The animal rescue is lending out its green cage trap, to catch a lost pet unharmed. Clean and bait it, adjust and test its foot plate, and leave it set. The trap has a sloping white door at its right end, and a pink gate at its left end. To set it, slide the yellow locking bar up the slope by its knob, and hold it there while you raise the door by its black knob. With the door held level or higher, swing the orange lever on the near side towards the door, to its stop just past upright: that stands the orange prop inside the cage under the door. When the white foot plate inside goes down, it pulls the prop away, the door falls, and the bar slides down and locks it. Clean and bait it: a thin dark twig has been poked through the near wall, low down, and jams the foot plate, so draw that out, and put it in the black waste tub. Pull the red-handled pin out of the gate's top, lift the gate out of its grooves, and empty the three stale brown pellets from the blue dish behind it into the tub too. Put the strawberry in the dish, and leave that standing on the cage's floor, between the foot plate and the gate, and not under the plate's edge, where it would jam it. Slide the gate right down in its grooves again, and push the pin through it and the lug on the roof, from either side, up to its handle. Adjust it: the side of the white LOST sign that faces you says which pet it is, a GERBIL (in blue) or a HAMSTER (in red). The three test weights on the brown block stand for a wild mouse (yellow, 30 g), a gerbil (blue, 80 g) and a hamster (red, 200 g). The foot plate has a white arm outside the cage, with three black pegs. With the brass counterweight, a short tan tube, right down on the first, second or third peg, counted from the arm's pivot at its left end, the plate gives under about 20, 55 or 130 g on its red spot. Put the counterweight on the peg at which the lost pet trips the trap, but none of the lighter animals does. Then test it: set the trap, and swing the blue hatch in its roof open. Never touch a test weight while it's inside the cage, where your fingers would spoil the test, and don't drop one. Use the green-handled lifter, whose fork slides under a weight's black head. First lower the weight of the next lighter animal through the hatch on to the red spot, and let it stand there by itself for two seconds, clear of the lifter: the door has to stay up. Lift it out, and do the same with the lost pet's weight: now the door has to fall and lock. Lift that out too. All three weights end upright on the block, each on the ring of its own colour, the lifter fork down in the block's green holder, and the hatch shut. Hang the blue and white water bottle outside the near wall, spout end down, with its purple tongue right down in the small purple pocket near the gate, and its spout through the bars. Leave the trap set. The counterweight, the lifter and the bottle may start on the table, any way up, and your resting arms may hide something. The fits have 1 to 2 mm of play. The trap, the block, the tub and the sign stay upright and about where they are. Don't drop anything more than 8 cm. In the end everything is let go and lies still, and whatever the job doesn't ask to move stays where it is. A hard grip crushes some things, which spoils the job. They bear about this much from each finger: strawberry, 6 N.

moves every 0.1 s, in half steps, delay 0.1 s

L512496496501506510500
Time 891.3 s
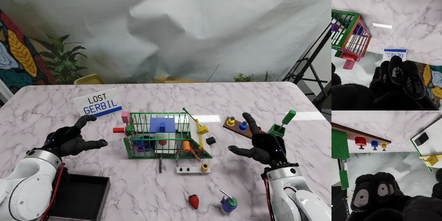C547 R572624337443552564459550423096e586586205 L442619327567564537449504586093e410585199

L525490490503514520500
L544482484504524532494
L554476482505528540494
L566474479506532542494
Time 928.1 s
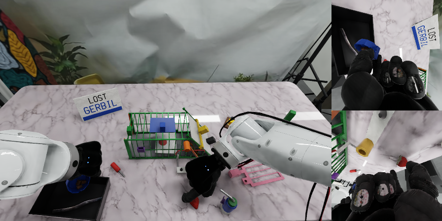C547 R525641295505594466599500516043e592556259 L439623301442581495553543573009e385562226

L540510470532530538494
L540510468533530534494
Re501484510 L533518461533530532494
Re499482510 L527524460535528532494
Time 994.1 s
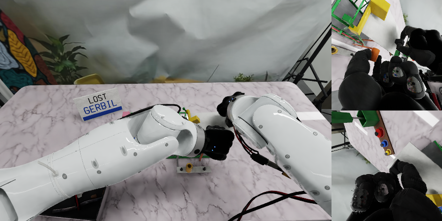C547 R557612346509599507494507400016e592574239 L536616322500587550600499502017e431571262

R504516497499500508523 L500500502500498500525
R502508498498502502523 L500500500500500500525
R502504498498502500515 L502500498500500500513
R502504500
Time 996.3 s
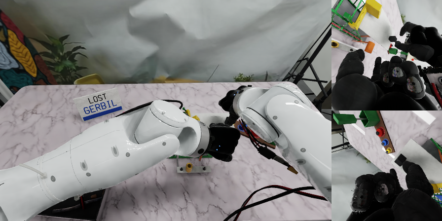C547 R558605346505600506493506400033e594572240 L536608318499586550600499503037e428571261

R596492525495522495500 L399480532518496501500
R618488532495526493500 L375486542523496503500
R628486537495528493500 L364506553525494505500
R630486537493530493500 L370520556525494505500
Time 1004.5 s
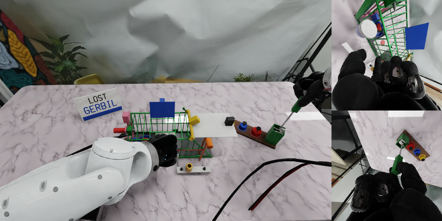C547 R612593351484599506450498413016e604563239 L494624313463588529579513560033e408576244

R470472528504474497490 L514554438488484514500
R441494553502458500490 L508526469495492507500
R421508571500450502490 L508510485
R409518583502446502490 L504502497
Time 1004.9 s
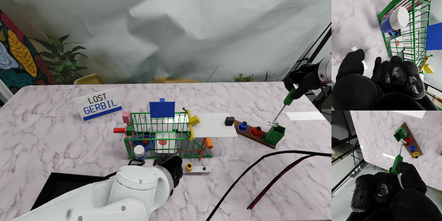C547 R603591358484599503471498404016e602561244 L495633303453586520571523566037e415582241

R411520587502444502490
R427518571502452502490
R443508558502460502490
R470512534502476502490
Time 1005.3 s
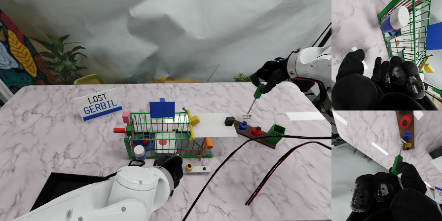C547 R586597372483599497509499400016e594556258 L495633303453586520571523566037e415582240

R484520518502490502490
R495532507
R496538503
R498522502
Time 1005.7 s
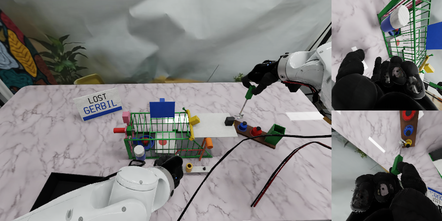C547 R583603375483598496518500402016e589553262 L496633303453586520571523566037e415582240

R502506502
R503492504
R503492504
R503492504
R503492504
R503492504
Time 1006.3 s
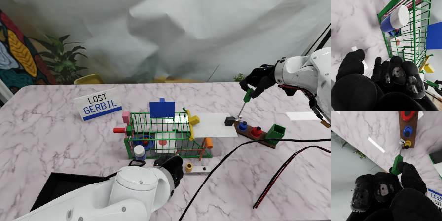C547 R582606375483598496518499402016e589554262 L496633303453586520571523566037e415582240

R504494501
R504496501
hold
hold
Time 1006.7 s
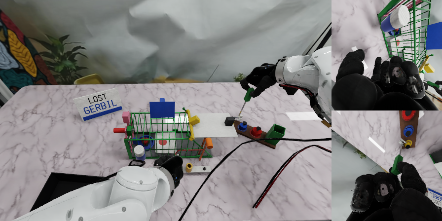C547 R583605375483598497518500402016e589554262 L496633303453586520571523566037e415582240

hold
R494498497498502500490
R489496491496504501490
R481496493
R481500495
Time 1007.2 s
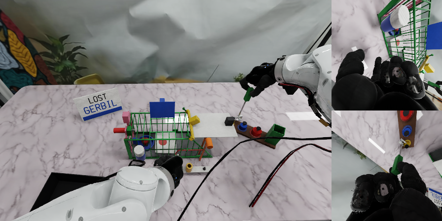C547 R582604375483598496516498401016e589555262 L496633303453586520571523566037e415582240

R479502495
R477502495
R477502495
R475502495
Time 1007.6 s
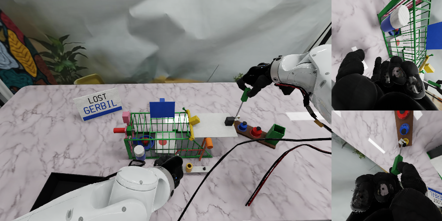C547 R578604374483598496515498401016e589556261 L496633303453586520571523566037e415582240

R484502498
R490502499
R496494499
R496486499
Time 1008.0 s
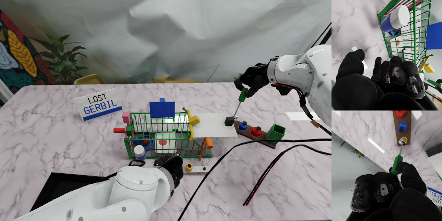C547 R576604374483598495516498401016e589557261 L496633303453586520571523566037e415582240

R496472501
R500462500
R496452503
R492448501502496500490
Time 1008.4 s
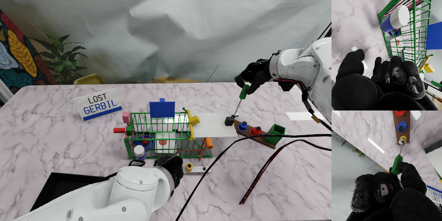C547 R576599373483598495515498401016e589556261 L496633303453586520571523566037e415582240

R474432500502492500490
R461418497502488500490
R445408496502486500490e506472513
R434408491502484500490e502470514
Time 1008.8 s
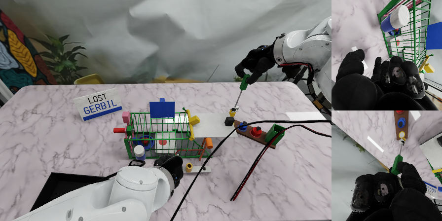C547 R570586372483598494521497402016e590553262 L496633303453586520571523566037e415582240

R431414483502484498490
R427422480502484500490
R414434474502484500490
R409440468502484500490
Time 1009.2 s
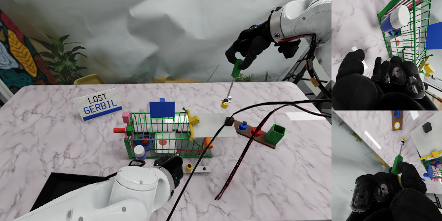C547 R557570369484598492531497405016e589549265 L496633303453586520571523566037e415582240

R402454461502484500490
R401464457502484500490
R399480453502484500490
R398492451500486500490
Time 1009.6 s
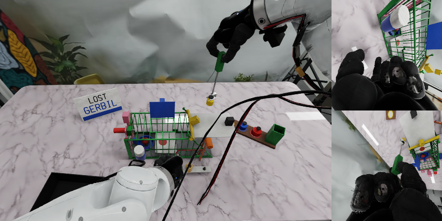C547 R539561361485599492540498408016e586550266 L496633303453586520571523566037e415582240

R396504450500486500490
R394508450500486500490
R395514454500488500490
R395518456500490500490
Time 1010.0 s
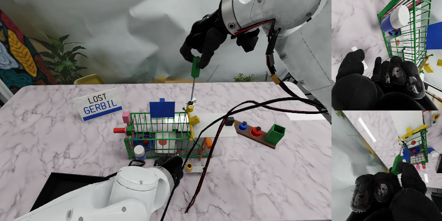C547 R520561352485598491547499412016e581553267 L496633303453586520571523566037e415582240

R399524459500490500490
R402526463500490500490
R436542477500492500490
R466554487
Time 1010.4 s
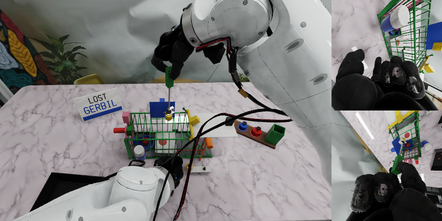C547 R502566346486599491551499414016e575557268 L496633303453586520571523566037e415582240

R493570495
R497574494
R501578496
R501578496
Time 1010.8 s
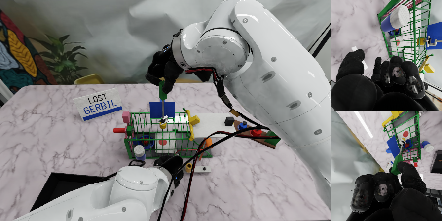C547 R499577345485599491552500415016e574562265 L496633303453586520571523566037e415582240

R501578496
R501576496
R501566494
R501556494
